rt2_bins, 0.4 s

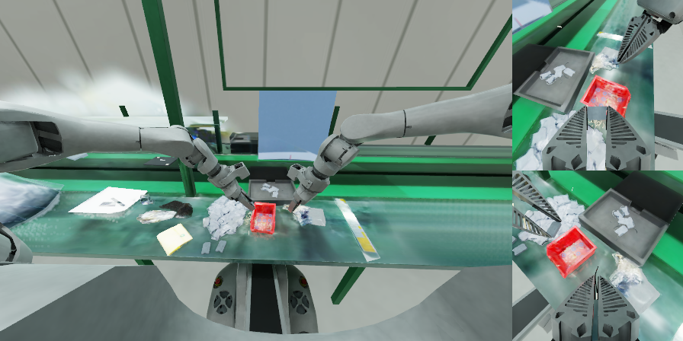R 229 -132 106, 26 21 -94, 64 -77 1, 6. L 257 51 111, 18 -52 -84, -95 -30 -2, 44. Base. Camera -238 26 576, 87 0 -50, 0 -100 0

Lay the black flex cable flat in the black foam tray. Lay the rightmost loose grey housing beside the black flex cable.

0 152 120 129 133 124 121 255 163 128 124 122 127 139 255 128 128 128
